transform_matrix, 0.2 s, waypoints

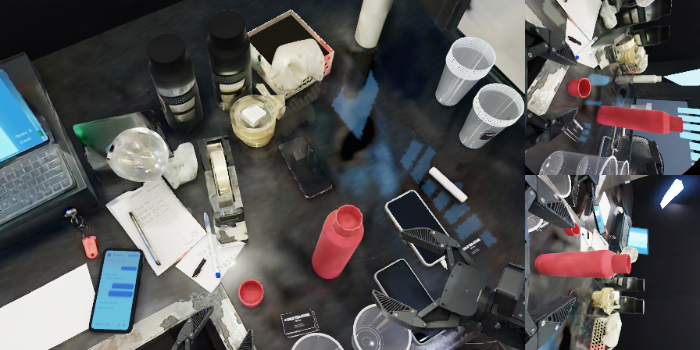R 366 -189 174, 72 65 -26, 67 -74 -1, 108. L 357 67 54, 66 -70 -29, -73 -69 1, 76. Camera 222 50 889, 42 -13 -90, -29 -96 0
right matrix: 0.199 0.669 0.716 0.366 0.171 -0.743 0.647 -0.189 0.965 -0.006 -0.262 0.174; gripper: 0.108
left matrix: 0.203 -0.726 0.657 0.357 -0.205 -0.687 -0.697 0.067 0.958 0.007 -0.288 0.054; gripper: 0.076

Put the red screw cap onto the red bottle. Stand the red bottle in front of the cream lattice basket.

right matrix: 0.199 0.661 0.723 0.365 0.177 -0.750 0.637 -0.188 0.964 0.001 -0.266 0.174
left matrix: 0.189 -0.741 0.644 0.357 -0.200 -0.671 -0.714 0.057 0.962 0.006 -0.275 0.051
